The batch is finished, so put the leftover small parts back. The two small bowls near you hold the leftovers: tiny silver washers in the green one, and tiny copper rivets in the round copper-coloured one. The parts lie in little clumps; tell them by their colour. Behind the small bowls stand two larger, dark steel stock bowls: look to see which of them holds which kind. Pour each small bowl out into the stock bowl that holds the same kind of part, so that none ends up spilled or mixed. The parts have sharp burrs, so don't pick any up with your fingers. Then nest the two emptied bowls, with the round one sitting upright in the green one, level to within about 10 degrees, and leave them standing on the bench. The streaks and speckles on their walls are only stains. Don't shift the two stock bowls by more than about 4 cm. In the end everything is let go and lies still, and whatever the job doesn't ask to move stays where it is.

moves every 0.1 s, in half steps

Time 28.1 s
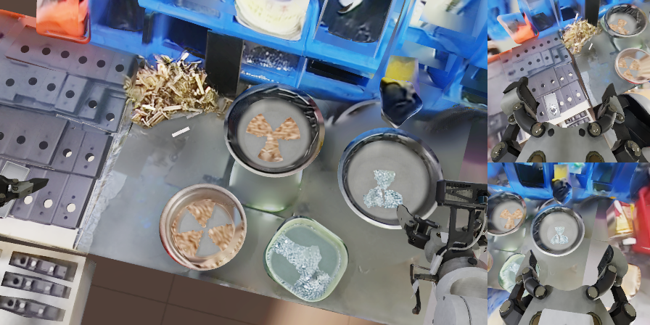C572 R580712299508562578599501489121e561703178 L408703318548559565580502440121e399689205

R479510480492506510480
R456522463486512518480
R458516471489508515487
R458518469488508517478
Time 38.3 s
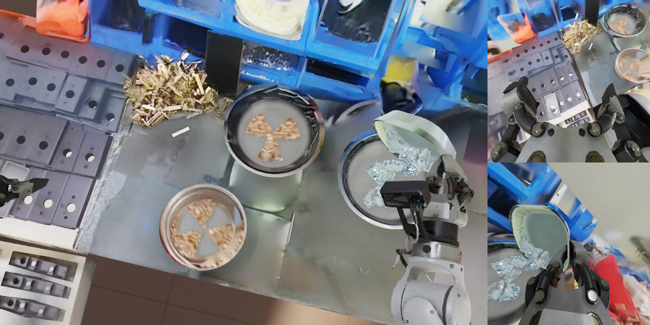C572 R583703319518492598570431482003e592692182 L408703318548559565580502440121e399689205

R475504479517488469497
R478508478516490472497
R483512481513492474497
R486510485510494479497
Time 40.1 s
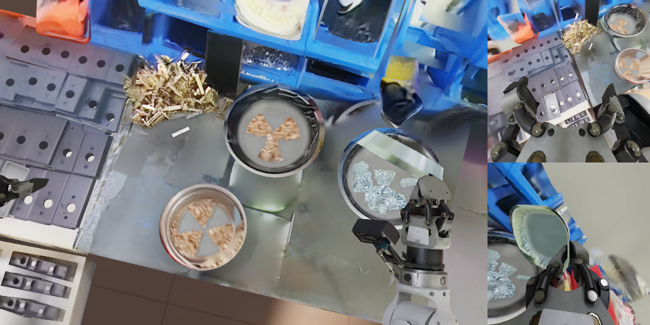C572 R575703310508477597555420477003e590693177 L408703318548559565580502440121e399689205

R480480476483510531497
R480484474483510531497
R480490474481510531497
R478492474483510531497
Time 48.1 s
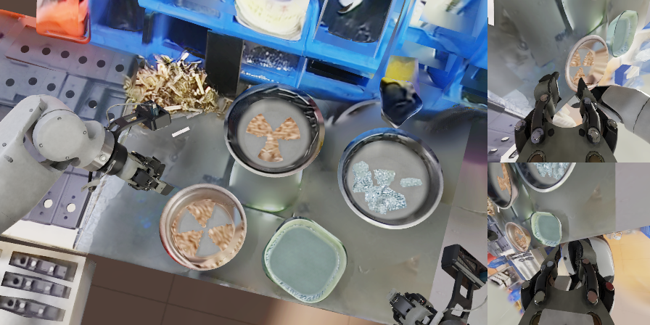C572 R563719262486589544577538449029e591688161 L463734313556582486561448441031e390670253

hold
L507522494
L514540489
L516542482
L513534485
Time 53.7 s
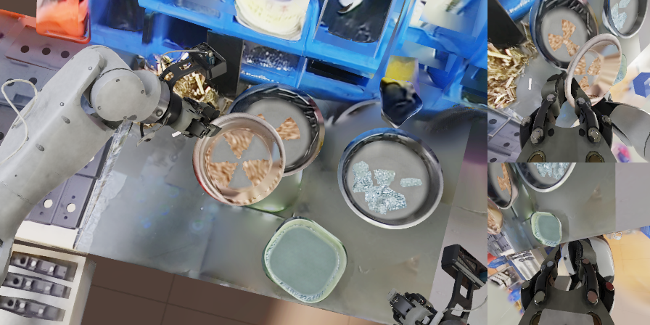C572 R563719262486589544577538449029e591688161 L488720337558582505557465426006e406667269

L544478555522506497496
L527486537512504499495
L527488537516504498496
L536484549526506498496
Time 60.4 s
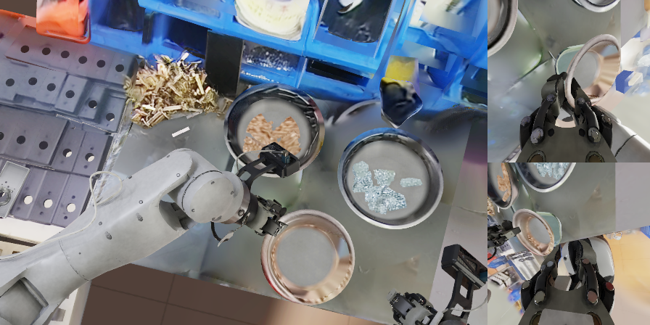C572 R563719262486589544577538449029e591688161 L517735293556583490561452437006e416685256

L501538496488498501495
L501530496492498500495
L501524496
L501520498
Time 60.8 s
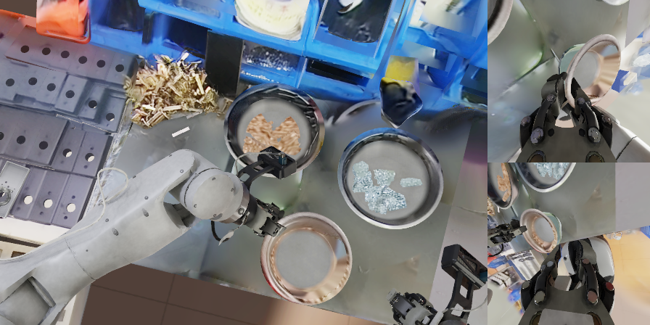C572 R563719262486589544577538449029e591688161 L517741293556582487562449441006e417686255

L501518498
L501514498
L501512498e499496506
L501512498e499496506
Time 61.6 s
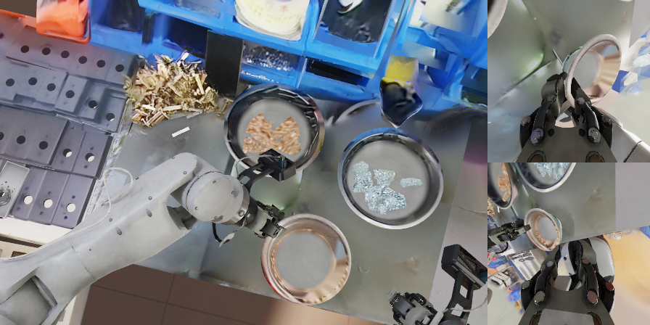C572 R563719262486589544577538449029e591688161 L517745293556582487562448441006e418686255

L499504496
L499504496
L499504496
L499504496
L499504496
L499504496
L500504498
L500504498
L500504498
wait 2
L501500496500500500517
L503498493500500500517
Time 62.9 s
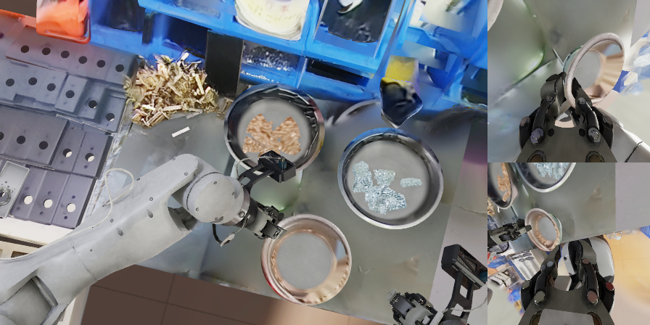C572 R563719262486589544577538449029e591688161 L517746292556582487562449441014e417685256

L490454511500502500515
L474410531500500500505
L458392551503498497506
L450400549503500497505
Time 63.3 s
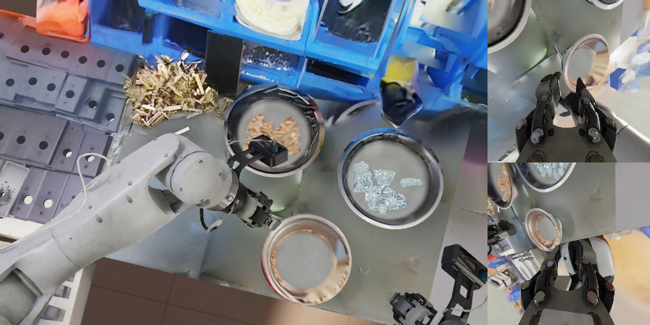C572 R563719262486589544577538449029e591688161 L511731297555582485562448441027e413681259

L440408549504500499505
L436410550
L461446534e463460519
L488478517e480474513
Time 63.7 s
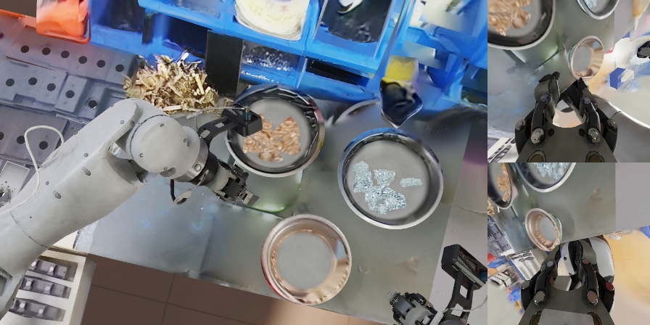C572 R563719262486589544577538449029e591688161 L501718304555582486562449441030e406675262

L499496502
L500494502
L501494504
L501494504
L500494502
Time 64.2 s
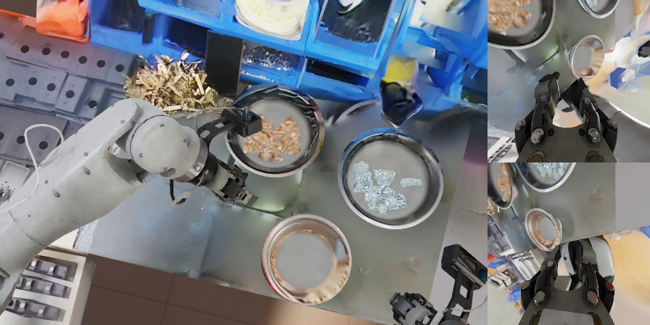C572 R563719262486589544577538449029e591688161 L501718304555582487562449440030e405674263

L500496502
hold
hold
hold
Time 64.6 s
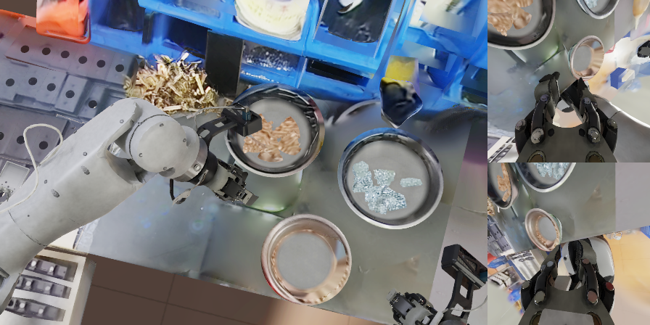C572 R563719262486589544577538449029e591688161 L501718304555582487562449440030e405674263

hold
hold
hold
hold
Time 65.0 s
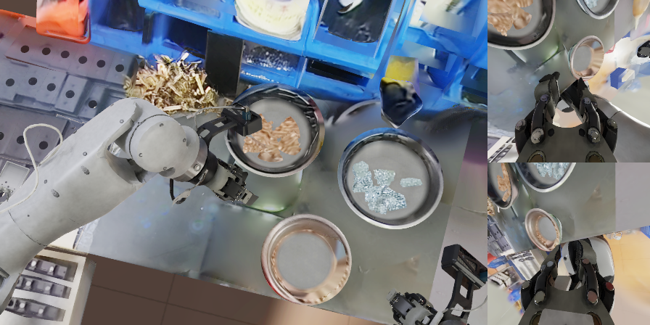C572 R563719262486589544577538449029e591688161 L501718304555582487562449440030e405674263

hold
hold
hold
hold
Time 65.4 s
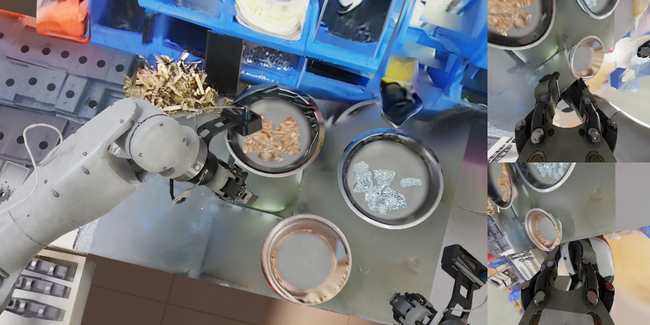C572 R563719262486589544577538449029e591688161 L501718304555582487562449440030e405674263

hold
hold
hold
hold
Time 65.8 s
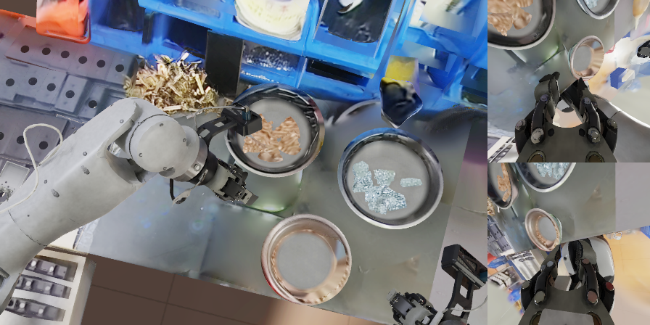C572 R563719262486589544577538449029e591688161 L501718304555582487562449440030e405674263

done
